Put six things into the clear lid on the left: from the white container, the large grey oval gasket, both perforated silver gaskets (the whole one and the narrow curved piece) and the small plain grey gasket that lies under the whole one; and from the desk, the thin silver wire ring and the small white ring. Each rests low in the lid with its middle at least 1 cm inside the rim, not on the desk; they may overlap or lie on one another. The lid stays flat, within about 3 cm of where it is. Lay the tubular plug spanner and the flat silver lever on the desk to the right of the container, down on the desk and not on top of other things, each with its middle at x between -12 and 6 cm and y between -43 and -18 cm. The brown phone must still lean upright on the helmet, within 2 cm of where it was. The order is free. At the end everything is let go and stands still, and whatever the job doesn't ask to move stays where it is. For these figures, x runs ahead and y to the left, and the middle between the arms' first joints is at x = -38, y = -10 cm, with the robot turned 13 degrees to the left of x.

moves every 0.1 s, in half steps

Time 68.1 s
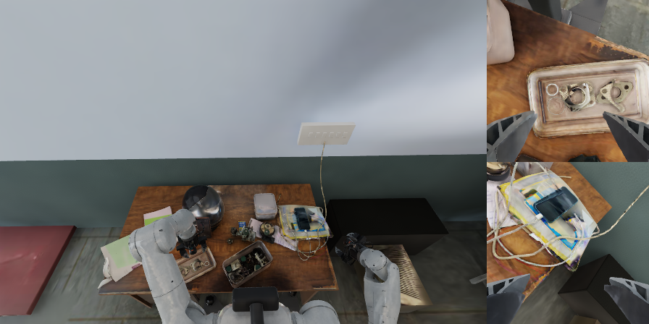C547 R623768365487573567565456561079e611743250 L437791357508597479407500464070e430663323

R519448534495458441500e570406525
R501448543495452441500e566398537
R482452550493448442500e557394547
R461458553491442443500e548392561
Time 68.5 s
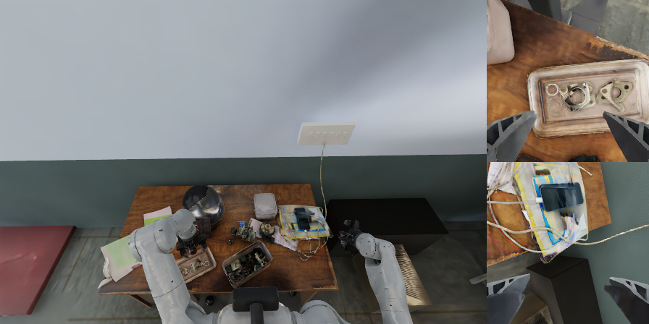C547 R622757374496579561518440578079e624723258 L437791357508597479407500464070e430663323

R437468557489436444500e538392573
R416480557489432447500e526394584
R397496552487430450500e510400594
R378512544483426455500e497408604
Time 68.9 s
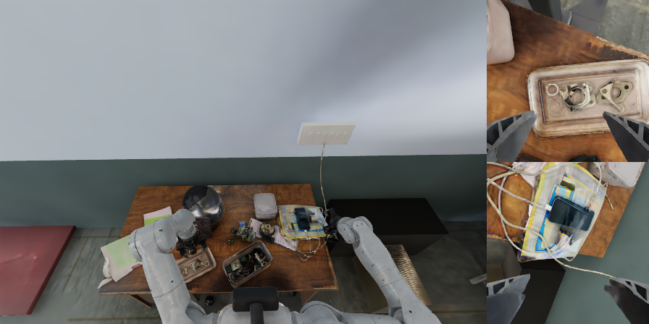C547 R604753385498584554458450576079e628703275 L437791357508597479407500464070e430663323

R362530531482424459500e483420611
R355544517481424463500e471430613
R349554500478424466500e458442613
R348564483477424468500e448456613
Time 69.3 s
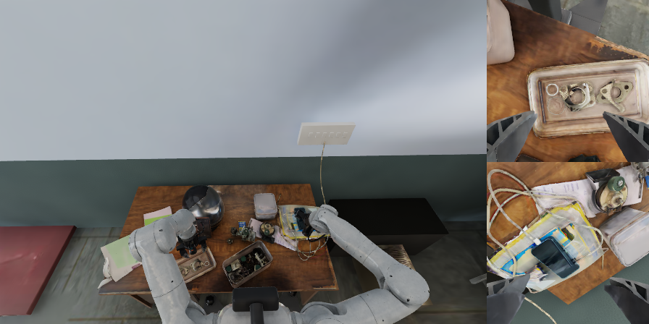C547 R575761388495592540414475545079e622689297 L437791357508597479407500464070e430663323

R352570465476426472500e439468608
R356574451475430477500e434478601
R368574440477434481500e429488592
R380570431477438484500e429498582
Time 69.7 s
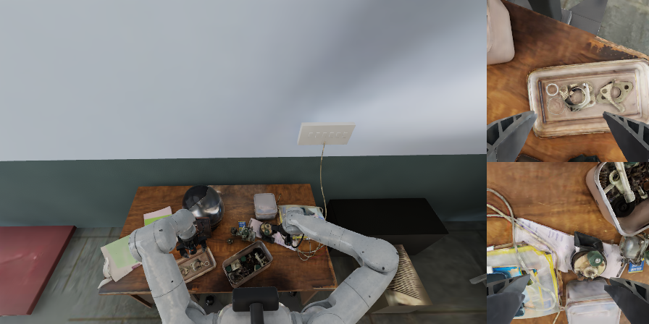C547 R547775378495598521400494501079e609685317 L437791357508597479407500464070e430663323

R397566424476442485500e430504572
R408558423478448489500e433508561
R424550429482456490500e439510551
R437540435485462493500e445512540
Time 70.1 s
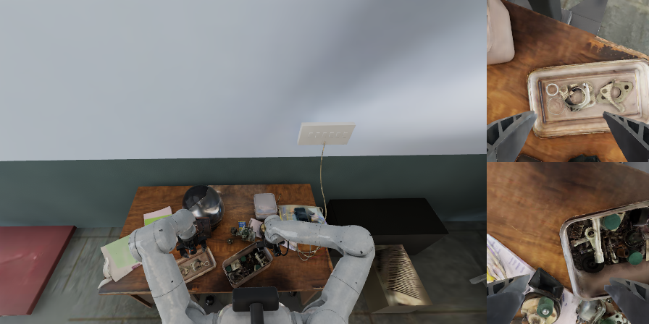C547 R530786363498600506405500468079e596686328 L437791357508597479407500464070e430663323

R450532445487468494500e456512531
R466522459490478497500e466510522
R481514476494488498500e481506513
R492506491e491502505
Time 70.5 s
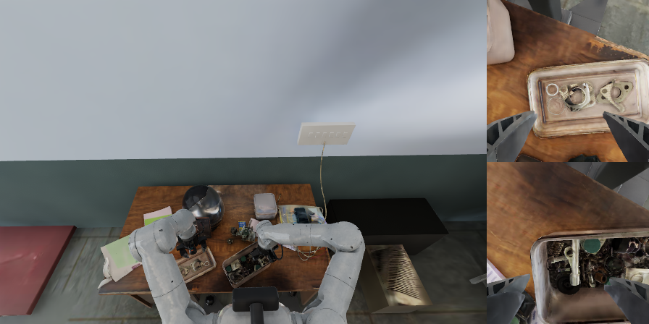C547 R524790356500600500411500455079e590688332 L437791357508597479407500464070e430663323

R497502497
hold
hold
hold
R492520504500498500460
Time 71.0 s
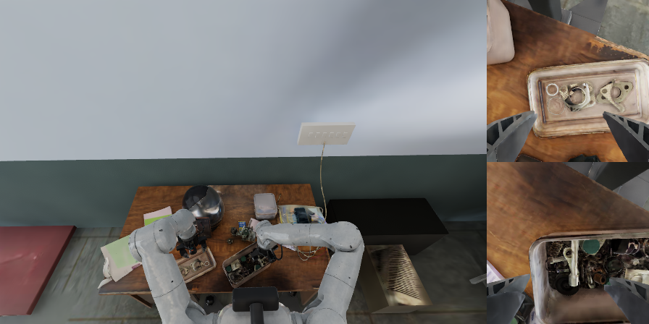C547 R524790357500600500411500455073e589688333 L437791357508597479407500464070e430663323

R485538506500496500460
R486536501500498500462e466494516
R493532499500500500482e464482512
R501524506501498498493
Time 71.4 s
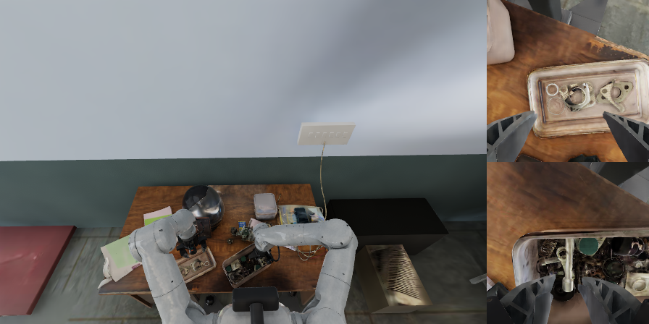C547 R521797357500600500412500453029e584688335 L437791357508597479407500464070e430663323

R499524504
R496522502e472488508
R497520500e468480507
R503512505
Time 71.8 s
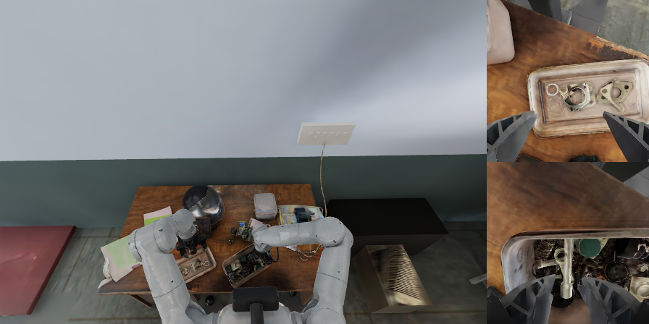C547 R521801357500600500412500453029e579686337 L437791357508597479407500464070e430663323

R502510504
R499510502
R498512499e473484504
R497512500e469478503
